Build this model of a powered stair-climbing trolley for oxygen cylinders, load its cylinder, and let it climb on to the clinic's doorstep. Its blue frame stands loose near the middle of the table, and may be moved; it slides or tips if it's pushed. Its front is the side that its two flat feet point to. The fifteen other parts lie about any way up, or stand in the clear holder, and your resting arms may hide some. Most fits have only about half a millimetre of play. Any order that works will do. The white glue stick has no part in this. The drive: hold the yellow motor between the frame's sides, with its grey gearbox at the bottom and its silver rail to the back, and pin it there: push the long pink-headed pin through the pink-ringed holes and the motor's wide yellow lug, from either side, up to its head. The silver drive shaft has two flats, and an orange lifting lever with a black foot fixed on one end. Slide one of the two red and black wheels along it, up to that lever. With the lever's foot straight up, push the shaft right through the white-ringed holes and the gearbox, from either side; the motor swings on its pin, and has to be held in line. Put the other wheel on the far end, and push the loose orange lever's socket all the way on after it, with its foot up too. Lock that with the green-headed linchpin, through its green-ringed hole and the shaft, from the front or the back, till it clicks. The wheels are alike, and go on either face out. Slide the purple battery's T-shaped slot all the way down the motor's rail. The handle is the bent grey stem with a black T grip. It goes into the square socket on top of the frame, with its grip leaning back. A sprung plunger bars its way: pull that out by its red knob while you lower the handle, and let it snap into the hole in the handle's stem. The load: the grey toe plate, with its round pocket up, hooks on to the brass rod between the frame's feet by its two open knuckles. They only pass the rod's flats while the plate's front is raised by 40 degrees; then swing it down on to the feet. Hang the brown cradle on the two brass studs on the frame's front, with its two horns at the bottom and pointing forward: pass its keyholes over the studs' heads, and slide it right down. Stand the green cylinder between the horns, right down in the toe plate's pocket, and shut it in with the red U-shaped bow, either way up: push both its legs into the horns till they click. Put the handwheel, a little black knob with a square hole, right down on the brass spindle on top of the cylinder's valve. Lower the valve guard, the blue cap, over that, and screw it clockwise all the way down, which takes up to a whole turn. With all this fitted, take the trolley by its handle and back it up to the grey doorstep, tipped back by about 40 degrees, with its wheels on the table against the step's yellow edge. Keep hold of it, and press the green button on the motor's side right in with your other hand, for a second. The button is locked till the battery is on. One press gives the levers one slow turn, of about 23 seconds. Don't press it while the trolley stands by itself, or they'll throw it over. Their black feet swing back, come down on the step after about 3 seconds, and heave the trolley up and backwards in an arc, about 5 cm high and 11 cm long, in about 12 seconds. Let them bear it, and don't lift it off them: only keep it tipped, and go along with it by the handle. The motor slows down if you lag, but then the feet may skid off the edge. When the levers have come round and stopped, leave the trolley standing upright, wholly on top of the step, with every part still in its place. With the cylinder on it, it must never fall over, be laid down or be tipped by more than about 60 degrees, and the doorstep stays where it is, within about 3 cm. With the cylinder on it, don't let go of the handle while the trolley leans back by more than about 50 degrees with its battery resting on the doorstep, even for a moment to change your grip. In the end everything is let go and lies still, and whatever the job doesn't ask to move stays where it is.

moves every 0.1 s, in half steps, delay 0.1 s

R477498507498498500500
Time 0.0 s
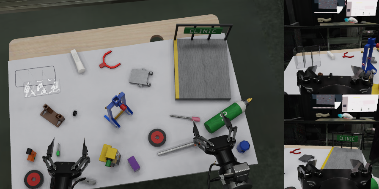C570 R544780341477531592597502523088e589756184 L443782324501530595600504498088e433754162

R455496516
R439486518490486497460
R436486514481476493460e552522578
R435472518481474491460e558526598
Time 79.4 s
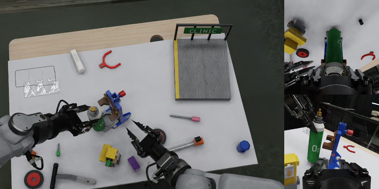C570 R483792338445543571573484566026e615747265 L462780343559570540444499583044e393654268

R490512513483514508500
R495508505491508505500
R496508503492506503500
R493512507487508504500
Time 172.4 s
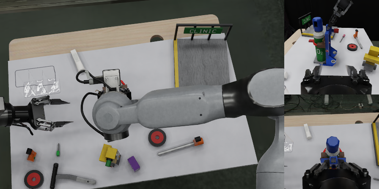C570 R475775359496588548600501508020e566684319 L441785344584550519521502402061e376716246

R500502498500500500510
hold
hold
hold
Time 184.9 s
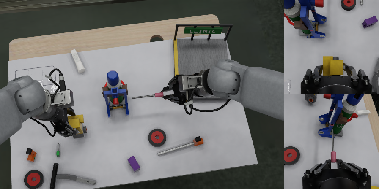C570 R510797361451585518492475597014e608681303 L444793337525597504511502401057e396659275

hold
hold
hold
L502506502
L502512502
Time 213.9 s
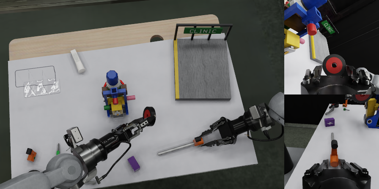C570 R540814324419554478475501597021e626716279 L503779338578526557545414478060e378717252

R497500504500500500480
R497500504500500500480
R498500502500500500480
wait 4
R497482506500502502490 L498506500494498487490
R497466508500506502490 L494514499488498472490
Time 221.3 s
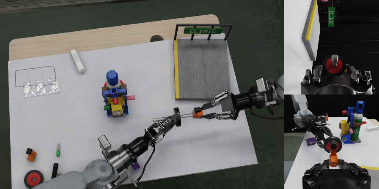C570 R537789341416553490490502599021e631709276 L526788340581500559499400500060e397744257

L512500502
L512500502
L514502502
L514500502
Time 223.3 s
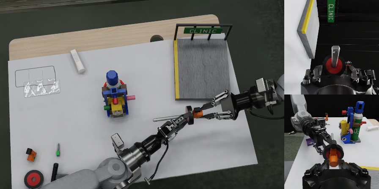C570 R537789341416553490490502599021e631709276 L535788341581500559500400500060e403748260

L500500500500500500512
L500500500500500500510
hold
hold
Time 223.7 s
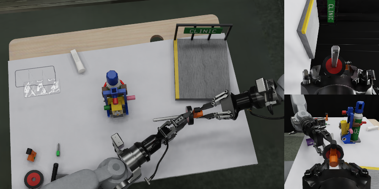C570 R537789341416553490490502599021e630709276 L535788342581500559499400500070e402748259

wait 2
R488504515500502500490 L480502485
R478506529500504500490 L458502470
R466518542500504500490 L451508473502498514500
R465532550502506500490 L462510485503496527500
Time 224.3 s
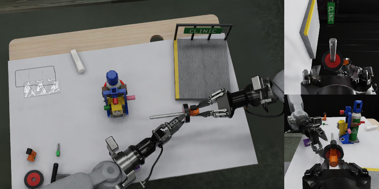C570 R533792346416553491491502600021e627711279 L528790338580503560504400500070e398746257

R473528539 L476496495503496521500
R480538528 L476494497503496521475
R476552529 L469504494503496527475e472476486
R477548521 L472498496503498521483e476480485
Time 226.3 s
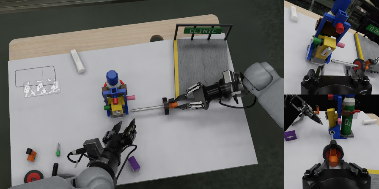C570 R520809356416553490489502599021e611725292 L485798342522562576592462504047e385724261

L478494511504496531500e524510531
L491494509502498518500e516512516
L491496509502496518500
L487496510503494523500
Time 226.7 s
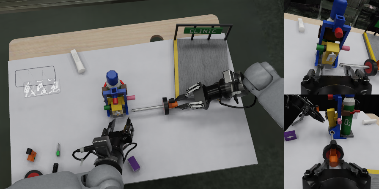C570 R520808356416553490489502599021e611725292 L480798343507563577598480507047e390725267

L492496511503496521500
L495498507500498512500
L495496507500498512500
L490494511502498516500
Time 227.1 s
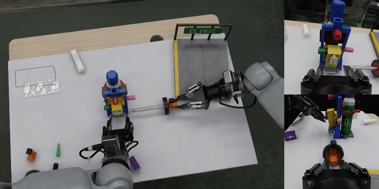C570 R520808356416553490489502599021e611725292 L479797345498563578599492510047e394726272

L496492514504498519500
L494492513502496516500
L501496508501498508500
L499498504
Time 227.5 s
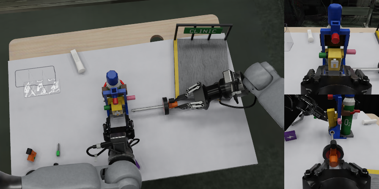C570 R520808356416553490489502599021e611725292 L478796347490561578599502512047e398726276

hold
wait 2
L499506510
L498512518
L498514518
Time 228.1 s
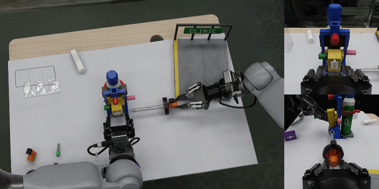C570 R520808356416553490489502599021e611725292 L478797349490561579599502512047e399726276

L498510512
L499510508
L499510510
L499512510
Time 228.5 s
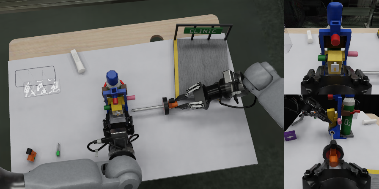C570 R520808356416553490489502599021e611725292 L477799351489561579599502512047e400727277

L501512510
L501510508
L501506504500502500460
L502504500500502500460
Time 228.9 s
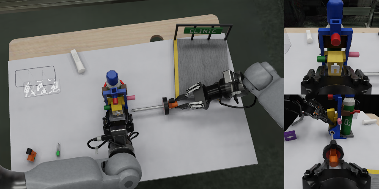C570 R520808356416552490489502599021e611725292 L477800353490561579599502511035e400727277

L500502498500500500466
L498502498500500500468
L498502498500500500468
L500502498500500500468
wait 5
R494500499 L499498496484500498490
R490498499 L499494494468500496490
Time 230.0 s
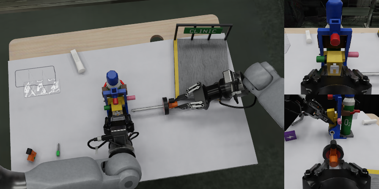C570 R520808356416553490489502599021e611725292 L477800353490564577599502511033e400726277

R490498497 L500494498478500497490
R494500497 L500498500
hold
hold
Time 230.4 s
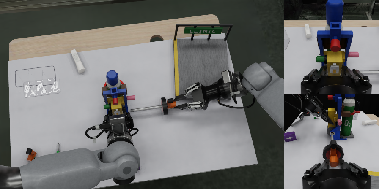C570 R519808355415552490489502599021e611725292 L477800352491571570599502511033e399723278

hold
R494502499500502498490
R488500498
R485498494
R488500496
R486502496
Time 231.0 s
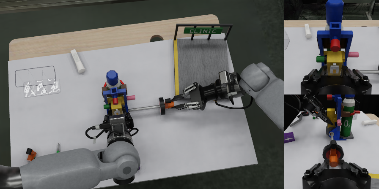C570 R517808355416553491490502599021e611725292 L477800352491571570599502511033e399723278

R482500496 Le501486508
R478500495 Le501484510
R478500497
R478500497
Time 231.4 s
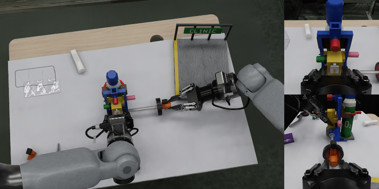C570 R514809355416553491490502599021e611725292 L477800352491571570599502511033e399722279

R478498497
R478498497
R478498497
R476498497 Le501486508
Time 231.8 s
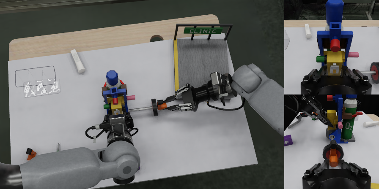C570 R510809354416553491490502599021e610725293 L477800352491571570599502511033e399721279

R478498497 Le501484508
R476498497
R472500496
R469498494 L504500499
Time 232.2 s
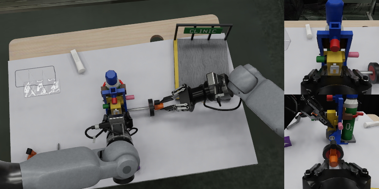C570 R507809355416554491491502600021e609725293 L476800353490571570599503512033e399719280

R467496492 L508500497
R469496492 L508500497
R463494491e492512499 L510500497e503486508
R465494491e492512499 L510500497e505484511
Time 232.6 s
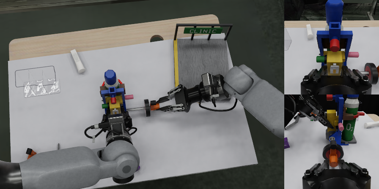C570 R504809354417554491491502600021e608726294 L476800353490571570599503512033e399719281

R467494492 L510500497
R463494491 L513500496
R457492488 L515500496
R455492488 L515500494
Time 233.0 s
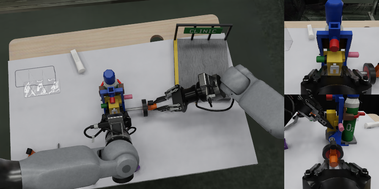C570 R502810355417555492491502600021e607727294 L475800353489570570599504512033e399717281

R453490486 L517500494
R500500500500500500490 L500500500500500500490
R500500500 L500500500
hold
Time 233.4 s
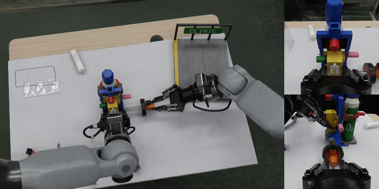C570 R501810355417555492492502600021e607727294 L474799353488570570599504513033e399717281

R496500497
R496500497
R496500497
R496500497
R494500497
R492500497
R492498497
R490498497
R488498498
R484500498
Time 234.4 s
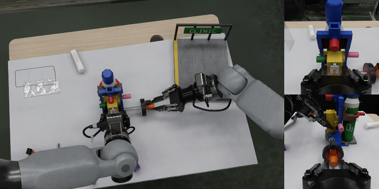C570 R500810355417555492492502600021e606727294 L474800353488570570599504513033e399717281

R482502496 L504500499
R483500494 L506500499
R481498491 L508500497
R479498493 L508500497
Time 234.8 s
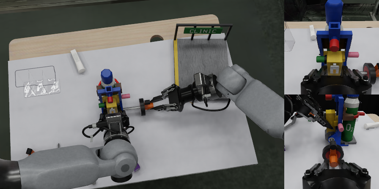C570 R499810355417555493492502600021e606728295 L473799354487570570599504514033e399717281

R477496493 L510500497
R471496490 L510500497
R467496490 L512500498
R461496487 L515500496
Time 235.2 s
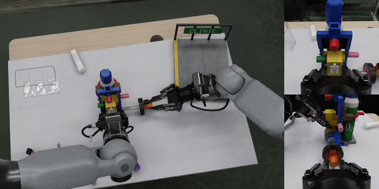C570 R498810356417556493493502600021e606728295 L472799354487570570599505514033e399717281

R458496484 L517500494
R456496482 L519502494
R500500500500500500490 L523502493
R500500500 L527502494499504496490
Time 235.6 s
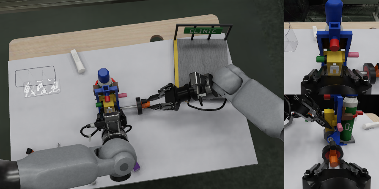C570 R497810357417556494494501600022e605728295 L471799354485570570599505515033e398716281

R496500497 L527502494499504496490
R494500497 L525502493499506496490
R494500497 L523502493499506496490
R494500497 L525502493501506496490
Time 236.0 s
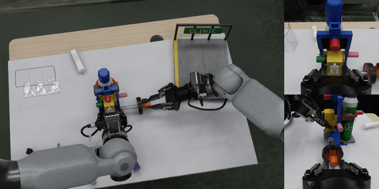C570 R497810357418556494494501600022e605728295 L471799354486570570599505515033e399716281

R494500497 L525502491
R494500497 L523502491
R495500495 L523502491
R495500495 L525502491
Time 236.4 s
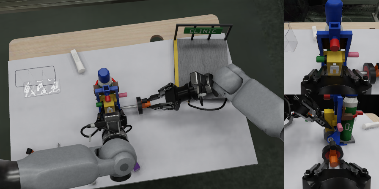C570 R497810357418556494494501600022e605728295 L471799354486570570599505515033e399717281

R493500495 L525502491
R493502495 L523502491
R491500495 L523502491
R489498494 L525502491
R487498494 L525502491
R484498496 L523502491
R482500496 L525502491
R481500493 L525502491
R477500491 L525502491
R475498491 L525502491
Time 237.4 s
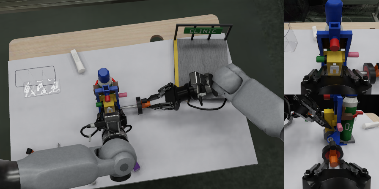C570 R497810357418557494494501600022e605728296 L471799354485569570599505515033e399717281

R473498490 L525502491498504498490
R471496490 L528502490499504496490
R465496489 L528502490499506496490
R459496487 L527502492499506496490
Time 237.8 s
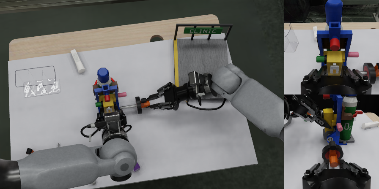C570 R496810357418557495495502600022e605728296 L470799354485569570599506516033e399717281

R455496486 L530502490499506496490
R452496482 L534502490499508496490
R450496479 L536502489497508496490
R500500500500500500490 L538504487497508494490
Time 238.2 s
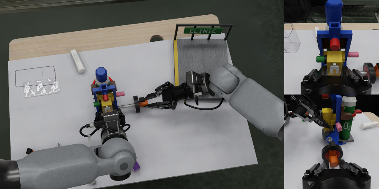C570 R494810358418558496496501600023e604728296 L469799355483569570598507517033e399716281

R500500500 L542504487499508494490
R494500497 L542504487499510494490
R494500499 L536502487499508496490
R496500499 L528502488499506496490
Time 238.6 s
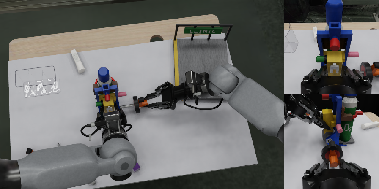C570 R494810358418558495495501600023e604728296 L471799355485569570599505516033e399716281

R496500501 L526502487499506496490
R494500501 L526502487499506496490
R494500501 L526502487499506496490
R494500499 L526502487499506496490
R494502499 L526502487499506496490
R492500499 L524502487499506496490
R490498499 L524502487498506498490
R488498500 L524502487498506498490
R486498502 L524502487498506498490
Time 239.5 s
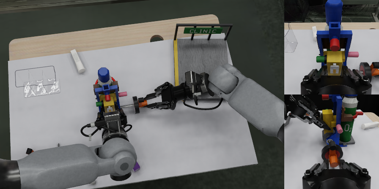C570 R494810358418558495495502600023e604728296 L471799355485570570599505515033e399716281

R484500500 L526502487499506496490
R484502500 L526502487499506496490
R482500498 L528502488499506496490
R480498495 L528502488499506496490
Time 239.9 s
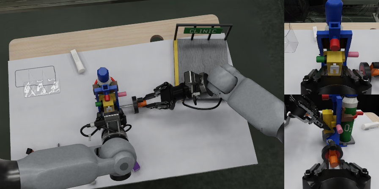C570 R493810358418558495495502600022e603728297 L470799355485569570599505516033e399716281

R480498497 L528502488499506496490
R488498502 L524500489
R491498507 L517500490
R487498506 L517500490
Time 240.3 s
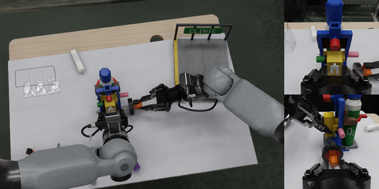C570 R489810356418557494494502600022e602728297 L472799354486570570599505515033e399717281

R485498506 L517500490
R485498506 L517500490
R485498506 L517500492
R485498508 L517500492
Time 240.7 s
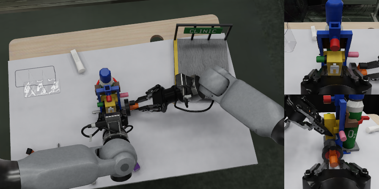C570 R486810355418557494494502600022e601729298 L472799354487570570599505514033e399717281

R485498508 L517502492
R483498508 L517502492
R483498508 L517500492
R483498506 L517500492
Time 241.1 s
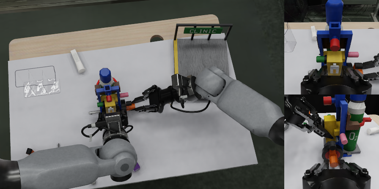C570 R483810355418557494494502600022e600729298 L472799354486570570599505515033e399717281

R487498506 L517502490
R483498506 L519502490
R479498505 L521500491
R481498506 L521500491
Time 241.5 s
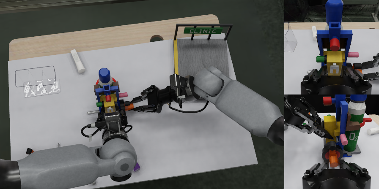C570 R482810355419558494495502600022e599729298 L471799354485570570599505515033e399717281

R483498504 L523502491499504496490
R485498504 L528502490499506496490
R487498504 L528500490499506496490
R487498504 L528500490499506496490
R485498504 L528502490499506496490
R485498504 L528502490499506496490
R487496504 L528500490499506496490
R487496504 L528500490499506496490
R490494503 L521500493498504498490
R494492501 L515500494
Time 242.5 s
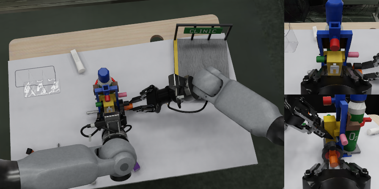C570 R482810355419558495495502600022e599729299 L470799355485570570599506515033e399717281

R496490499 L515500496500502498490
R498488500 L510500497
R502486498 L506500499500500498490
R500486498 L504500499500500500520e503492506
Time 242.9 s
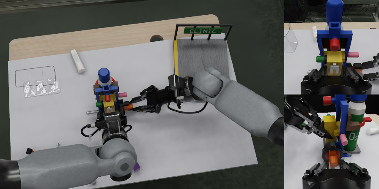C570 R483810355419558495496502600022e600729298 L471799354485570570599505515033e399716281

R496486499 L502500498500500500520e503490506
R494486501 L500500500500500500517
R499490506 L502496502502500500505
R499490506 L502494502
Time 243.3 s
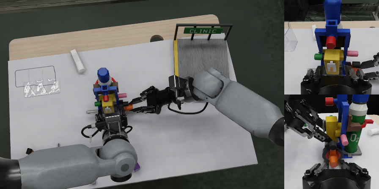C570 R482810354419558495495502600021e600729298 L471800354485570570599506515051e399716282

R499490506 L502494502
R499492506 L501494504
R499494504 L501494504
R499496504 L501494504
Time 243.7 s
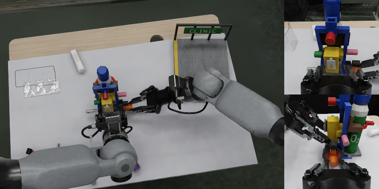C570 R482809354418558495495502600021e600729298 L471800354485570570599506515051e399716282

R499496504 L501494504
R499496504 L501494504
R501496504 L502496502
R501498504 L502496502
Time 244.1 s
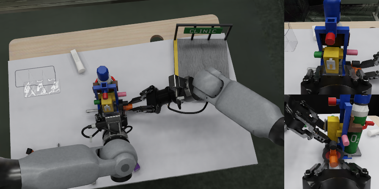C570 R482809354418558495495502600021e600729298 L471800354485570570599506515051e399715282

R500498502
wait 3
R500504502 L496500499
R500508502 L492500497
R502508502 L494500497
R502506500
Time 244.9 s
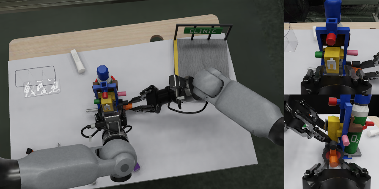C570 R482809355418557495495501600021e600729298 L471799354485569570599506515051e399715282

R502504500
R502504500
R502504500
R502504500
R500504500
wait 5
L502482482500502498500
L507462465
L508452467507514491500
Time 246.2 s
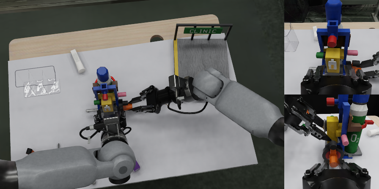C570 R482809355418557495495501600021e600729298 L470796350486569571599505515051e395713278

L511450479515526482500
L493458477516528484524
L495458475518528484524
L493462475518528484517
